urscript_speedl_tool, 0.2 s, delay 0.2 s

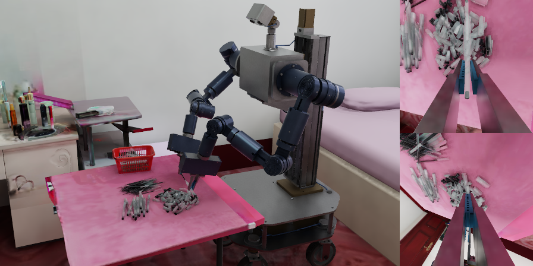R -88 817 1724, -19 86 -48, 87 38 32, 1. L -37 824 1581, -31 94 12, 91 26 33, 8. Camera 908, 0 34 94, 100 0 0

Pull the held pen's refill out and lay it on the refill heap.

speedl(in_tool([0.091, -0.064, 0.029, 0.19, 0.24, 1.34]), a=5) # right
rq_move(255) # right
speedl(in_tool([0.000, 0.000, 0.000, 0.00, 0.00, 0.00]), a=5) # left
rq_move(255) # left
